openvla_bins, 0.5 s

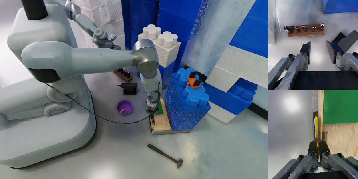R 132 226 1024, 3 77 64, 100 -8 4, 4. L -138 -242 1141, 28 37 89, 68 58 -46, 33. Camera 1022, 0 -62 -79

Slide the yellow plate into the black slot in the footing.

128 135 137 128 128 128 0 128 128 128 128 128 128 84
